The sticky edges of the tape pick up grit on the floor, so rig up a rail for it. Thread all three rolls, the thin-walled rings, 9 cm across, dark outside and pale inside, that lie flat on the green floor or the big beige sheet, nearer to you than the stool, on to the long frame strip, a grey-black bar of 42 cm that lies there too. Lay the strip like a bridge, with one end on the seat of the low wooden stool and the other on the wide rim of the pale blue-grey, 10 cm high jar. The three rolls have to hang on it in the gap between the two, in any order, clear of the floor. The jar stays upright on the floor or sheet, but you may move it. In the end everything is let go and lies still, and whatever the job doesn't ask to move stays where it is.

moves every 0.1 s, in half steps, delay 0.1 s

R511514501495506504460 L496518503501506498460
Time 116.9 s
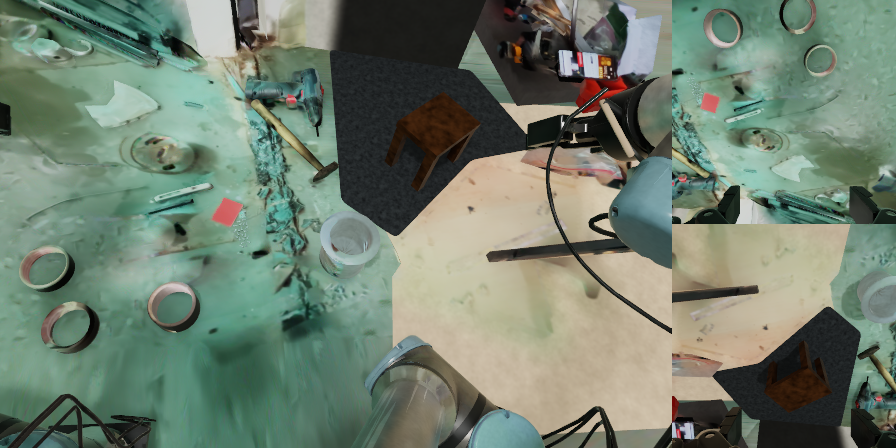C562 R589613344499588548400501496087 L406615336497588548400499495088

R523528503491512509460 L491534504504514497460
R555566507478526520460 L479582509507532495460
R583602511466540529490 L468622512512550491490
R608634515455552537475 L459662517516564488464
R623654516448560542491 L451688519518576487478
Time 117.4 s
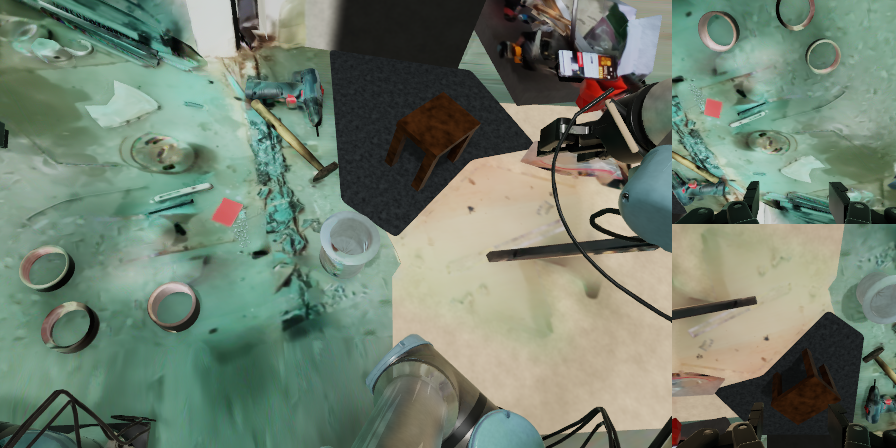C562 R594620345497591542400494506051 L404623337504587550400501507054

R632666517443564547500 L447702519519582485491
R636672517442568548500 L443708517522584485491
R641674517441570550500 L441712516523586483500
R641674517439570549500 L442712514523586483500
R641674517439570549500 L442714514523586483500
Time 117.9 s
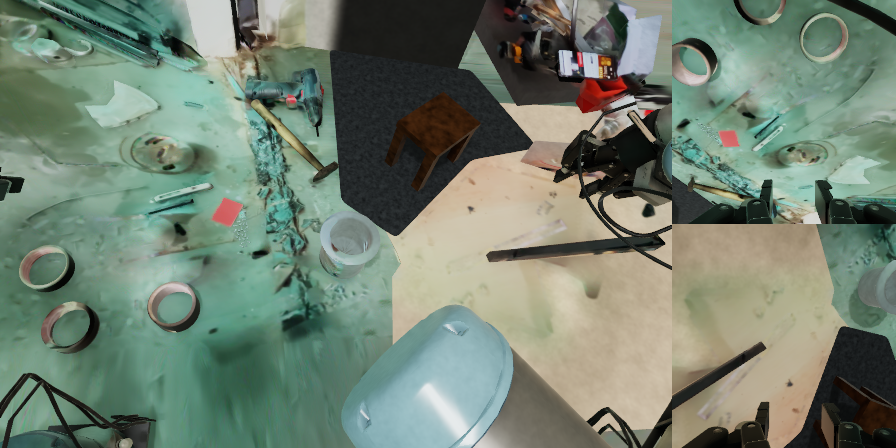C562 R616647349481597515414476546046 L395657341535580548415506552038

R641674517439570549500 L442714514523586483500
R641676517439570549500 L442714514524586481500
R642676520440570552500 L444714515524586481500
R642676520440570552500 L444710515521584482500
R642676520440570552500 L446708516521582482500
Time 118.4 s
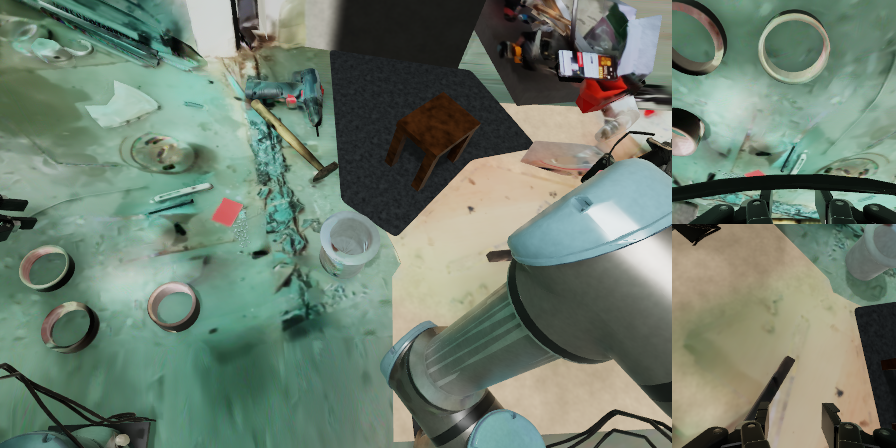C562 R637673352458591496445478580046 L387689343562571534448505585038

R637672519441568550500 L455674512517568484500
R635668520442566548500 L463640510514554487500
R611640517451556540500 L477594506509536491500
R590614514461544531500 L485556503506522494500
R559576509474530522500 L493530501504510497500
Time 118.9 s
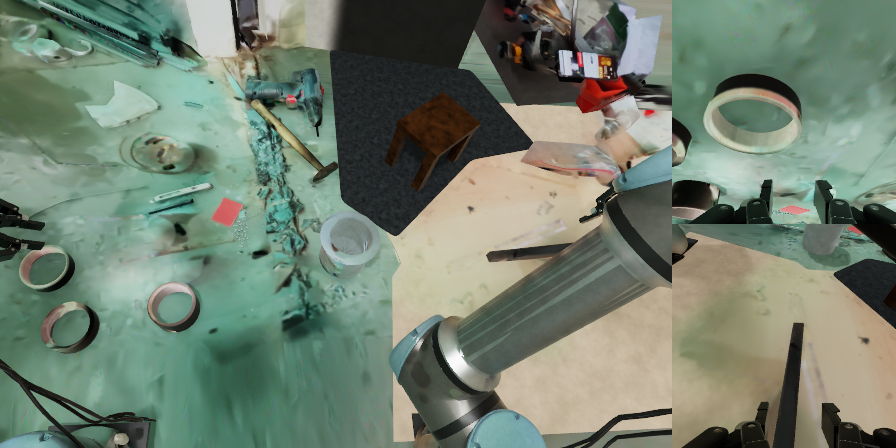C562 R655695355436577490476493597046 L381710345573565519475501597038

R536546506484518512500 L496514500
R520526501492510507500 L497508501
R509514500495504504500 L497504501
R504506500
R503504499
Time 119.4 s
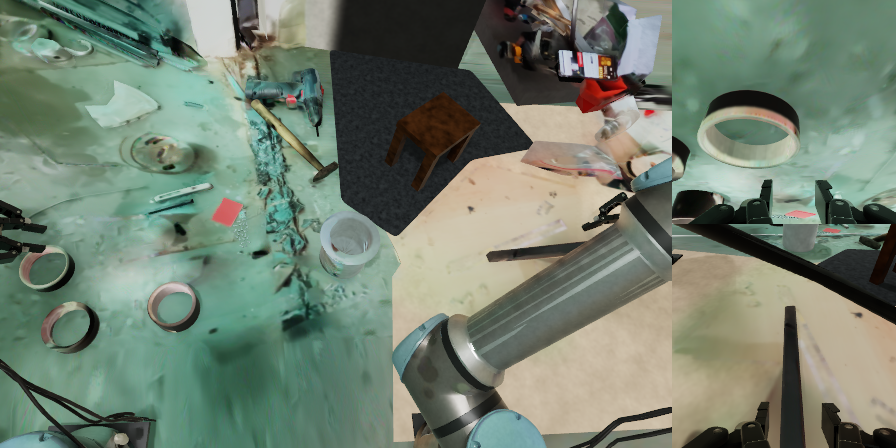C562 R661703355430571490486500599046 L381713345575564517478500597038

hold
hold
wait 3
R500506500 L500506500
R498516499 L500512500
R498538499 L499534502
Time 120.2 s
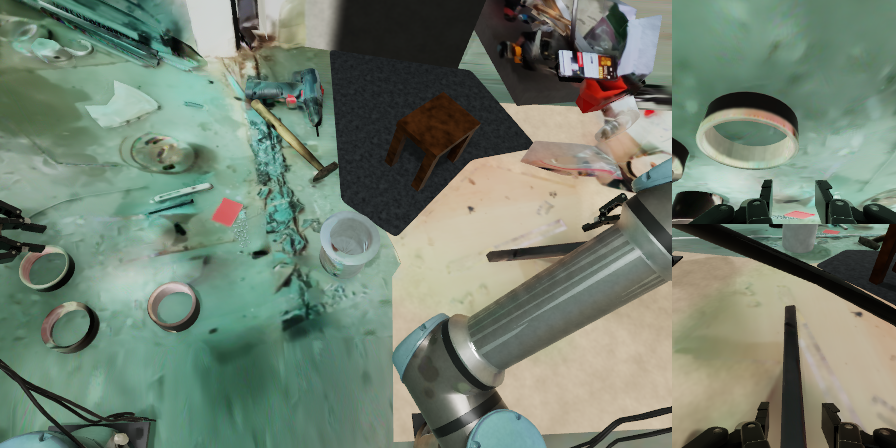C562 R661703355430570490486500599046 L381713345574564517477500597038

R496560498 L501554503498502499500
R496568498 L501562503
R496568498 L502562501
R496556498 L500550500
R498544499 L500540500
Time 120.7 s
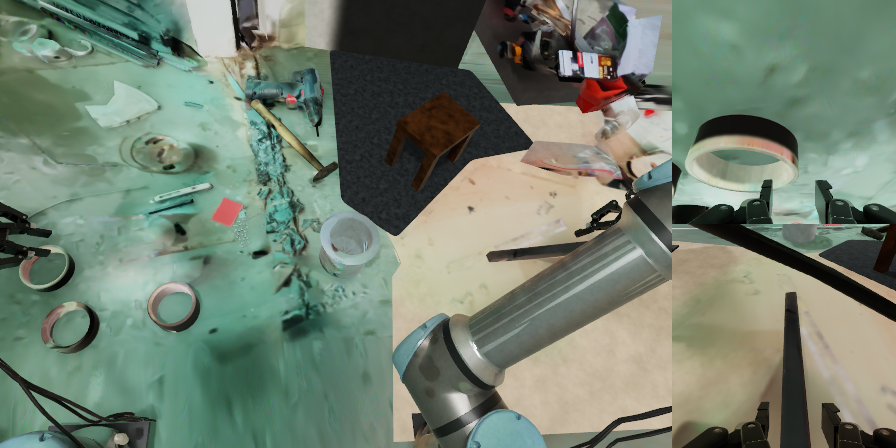C562 R661712355430570490486500599046 L380721345575564517478500597038

R498530499 L500526500
R498520499 L500518500
R498512499501500498460 L500512500500500500462
R498508499501500498460 L501508498500500500462
R498504499501500498460 L501504498500500500462
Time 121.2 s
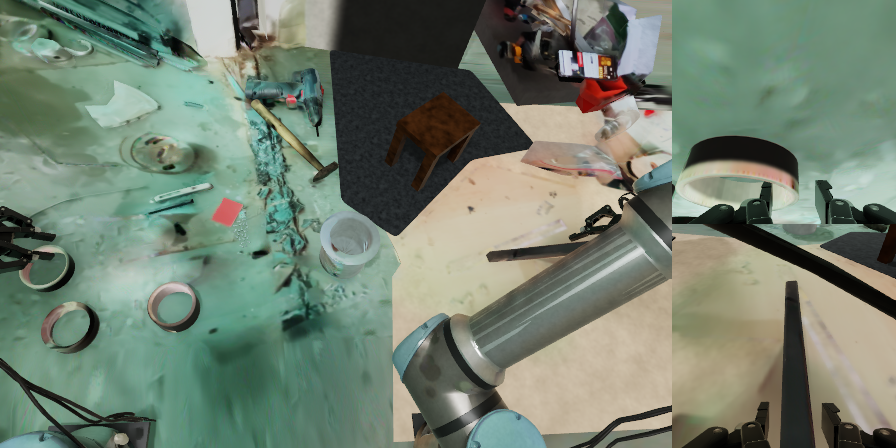C562 R661715355430571490486500599046 L380724345575564517478500598038

hold
R500500500500500500470 L501502498500500500475
R500498500500500500477 L501502498500500500489
R500498500500500500477 L500502500500500500491
R500498500500500500477 L500502500500500500491
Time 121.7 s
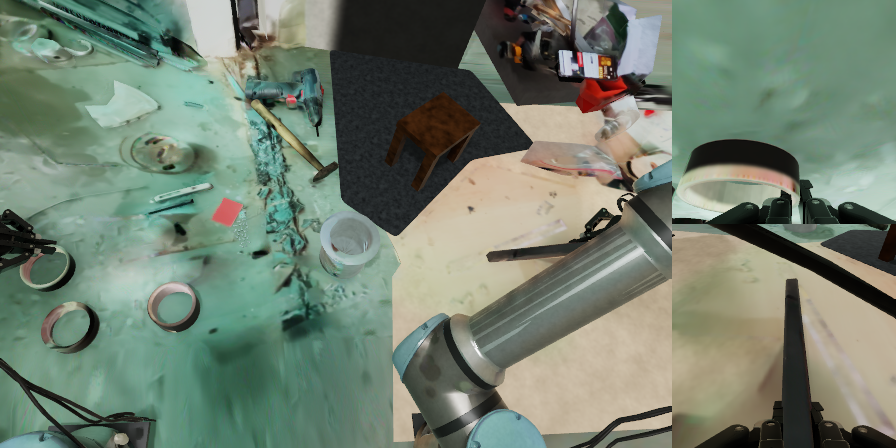C562 R661716355430571490486500599023 L380724345575564517478500598009

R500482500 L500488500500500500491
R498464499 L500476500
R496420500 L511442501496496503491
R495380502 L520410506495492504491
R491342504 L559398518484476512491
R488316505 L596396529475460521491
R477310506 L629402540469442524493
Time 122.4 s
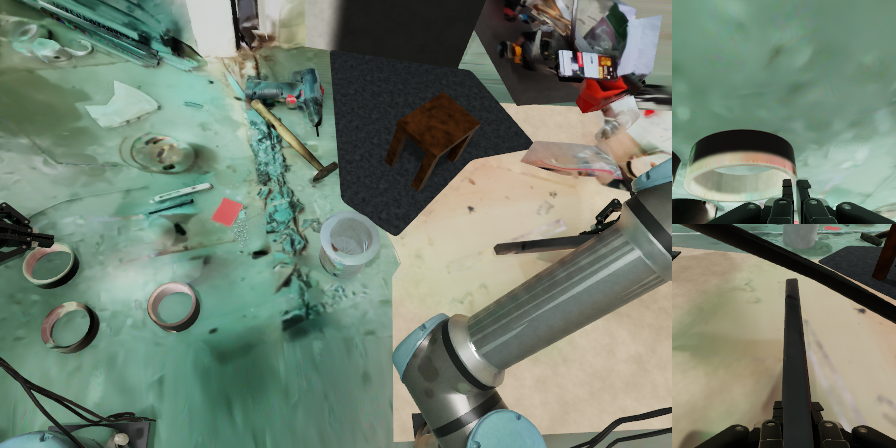C562 R660700355430571490486500599023 L384714346572567518472504596001

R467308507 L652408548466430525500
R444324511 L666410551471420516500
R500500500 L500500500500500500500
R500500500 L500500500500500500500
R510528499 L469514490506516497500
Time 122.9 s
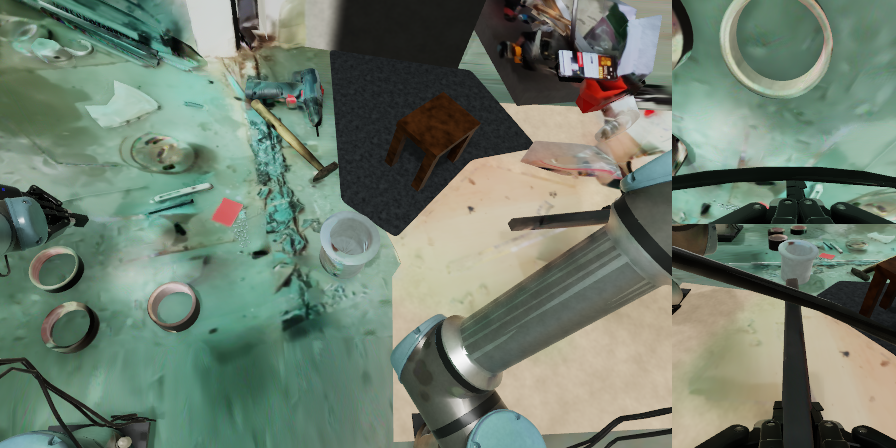C562 R656680356430571490486500599023 L402704352558577526447512584000

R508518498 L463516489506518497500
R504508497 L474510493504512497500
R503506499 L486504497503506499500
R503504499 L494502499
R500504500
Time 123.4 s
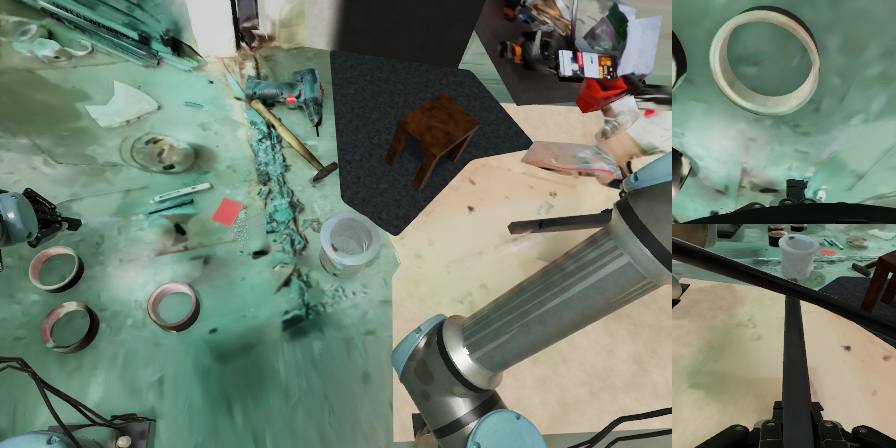C562 R657682355430571490486500599023 L397707350561575523453511588000

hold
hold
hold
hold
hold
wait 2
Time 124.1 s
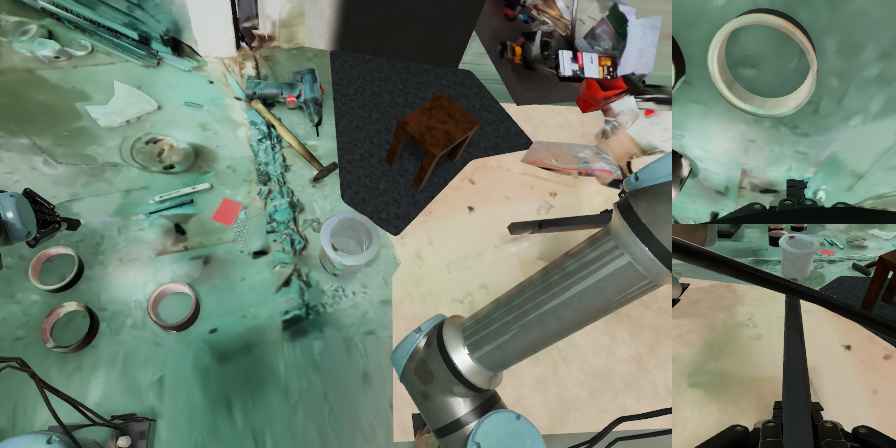C562 R657683355430571490486500599023 L397707350561575523453511588000

L487504495504504497538
L472512489510506494538
L434528476521516486538
L400544462531522480538
L397546460533522481525
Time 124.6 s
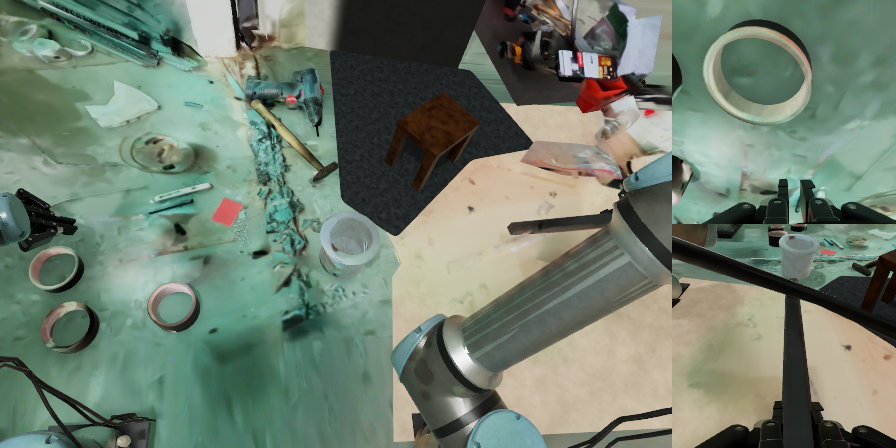C562 R657683355430571490486500599023 L392709349565572525457508590028

L402544463530520482510
L430530474523514487500
L457520483514508491500
L476512489507504495500
L489506494
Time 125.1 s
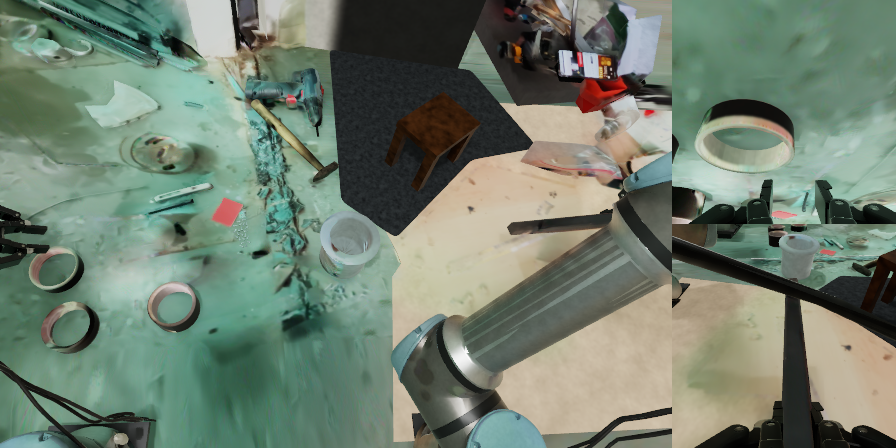C562 R657683355430571490486500599023 L381714344572564527465499594038

L495504497
L496502498
hold
hold
hold
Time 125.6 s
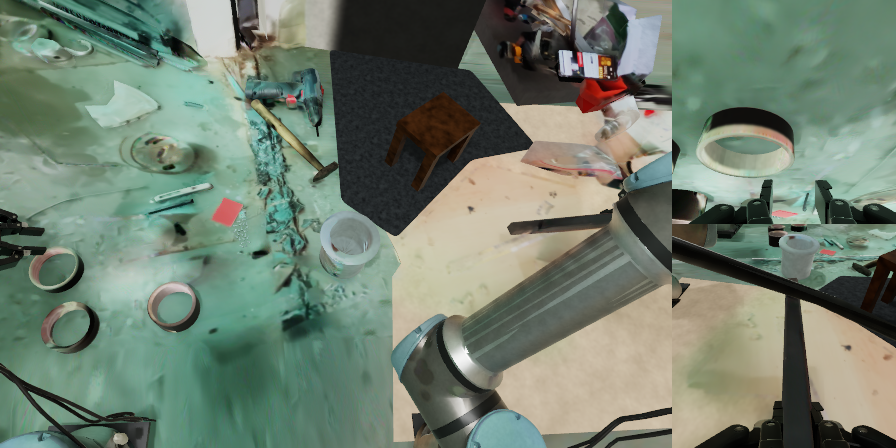C562 R657683355430571490486500599023 L380714344573563528466498594038

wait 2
L502500501
L504502502
L508504502499498502500
L513506505497496501500
L518510505497494501500
L520510506496492503500
L516528504497494501500
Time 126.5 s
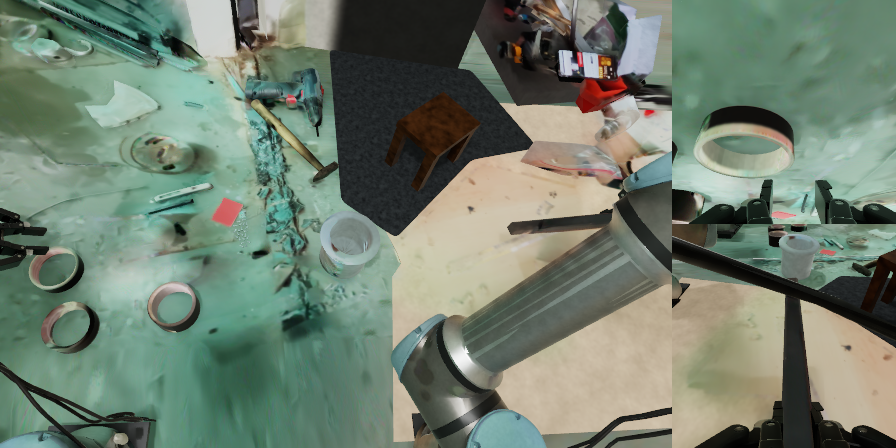C562 R657683355430571490486500599023 L382715345572564529464499593038

L512546502497494501500
L509554500
L505558498
L503548499
L503538499
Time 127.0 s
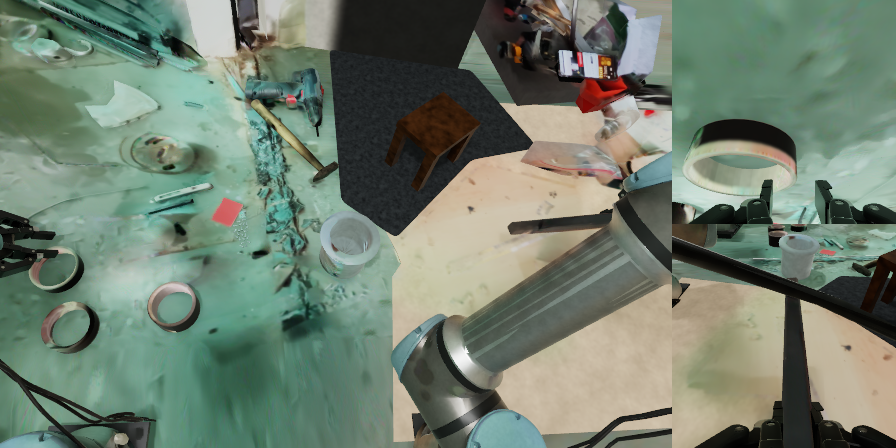C562 R657683355430571490486500599023 L383721345571564530461500592038

L503526499
L503516499
L503510499500500500462
L501506498500500500462
L501504498500500500462
